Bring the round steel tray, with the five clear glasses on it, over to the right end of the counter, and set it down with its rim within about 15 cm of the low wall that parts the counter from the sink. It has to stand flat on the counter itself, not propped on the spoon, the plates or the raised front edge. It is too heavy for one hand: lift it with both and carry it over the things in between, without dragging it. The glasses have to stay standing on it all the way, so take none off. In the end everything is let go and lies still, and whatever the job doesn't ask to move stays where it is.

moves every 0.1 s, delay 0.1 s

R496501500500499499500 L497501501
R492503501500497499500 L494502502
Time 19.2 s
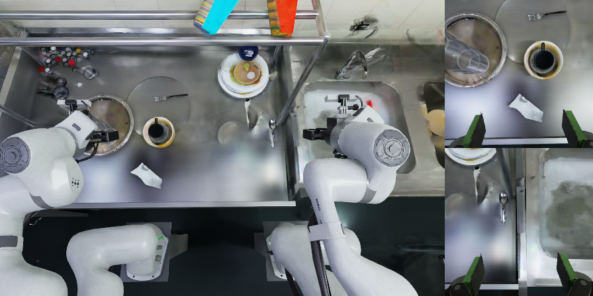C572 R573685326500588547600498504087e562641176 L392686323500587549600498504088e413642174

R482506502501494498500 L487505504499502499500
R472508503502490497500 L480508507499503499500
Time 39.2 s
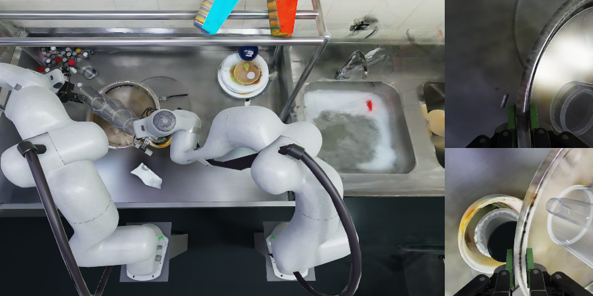C572 R415746354461588529421452539015e534641291 L345743384543589518588464470016e393638291

R549491494501497500490 L549490485504497501490
R547491494501497499490 L547490486504497501490
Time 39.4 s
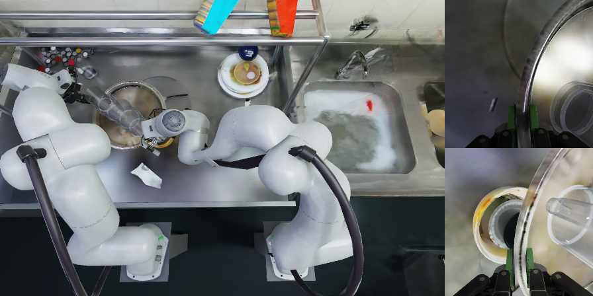C572 R422746354461588528421453538015e538638290 L352743383542589518588464470016e396635289

R548491494502497499490 L548490486504497501490
R548490494502497500490 L548489486504497502490
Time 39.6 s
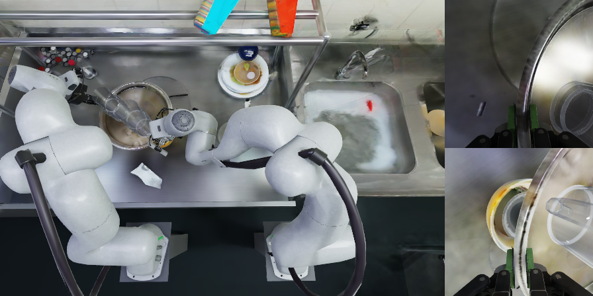C572 R430746353461588528420453538015e542635289 L359743382543589518589463471016e399633286

R545490494502498500490 L546489487504497502490
R547490495502498500490 L547489487504497502490
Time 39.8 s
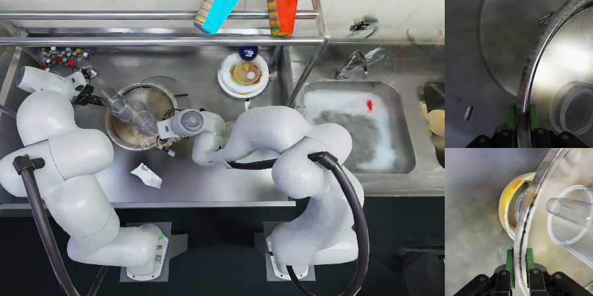C572 R438747353461588527420453537015e547632286 L367743381542589518589464472016e401630283

R547489495502498500490 L548489487504497501490
R544489495502498500490 L545489488504497501490
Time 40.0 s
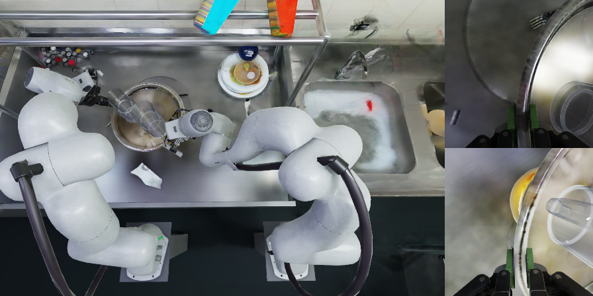C572 R445747352461588527420453537015e550630284 L374744380542589518589464473016e403627280

R545489496502498500490 L545488488505497501490
R545489496503498500490 L546488488505497502490
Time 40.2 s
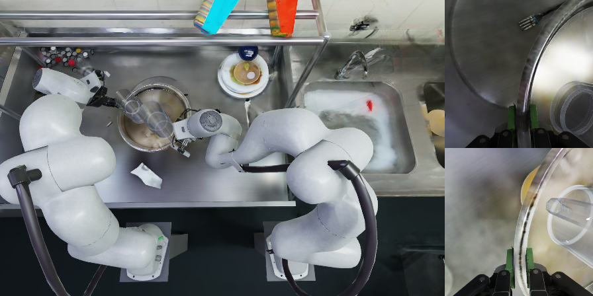C572 R453747352461588526419453537015e554628282 L381744379542589518589463473016e405626277

R543489497503498500490 L543488489505497502490
R543490497503498500490 L544488489505497502490
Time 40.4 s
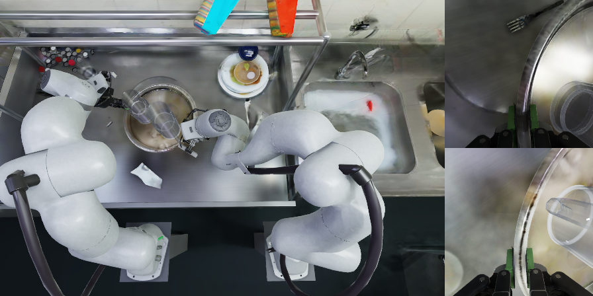C572 R460747351461588526419453536015e558626280 L388744378542589519589463474016e406624275

R544490497503498500490 L544488489505497502490
R541490498503498500490 L541488490505497502490
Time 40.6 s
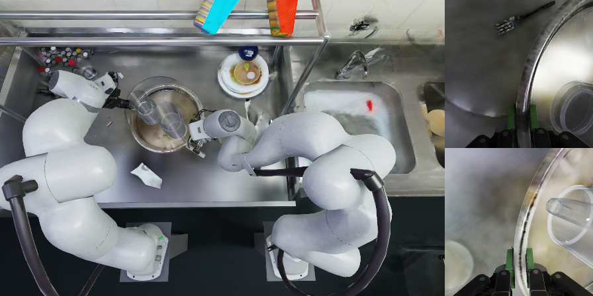C572 R467747350461588526419454536015e563625278 L395744377542589519589463474016e407623272

R542490498503498500490 L542488490505497502490
R542490499503497500490 L542489490505497502490
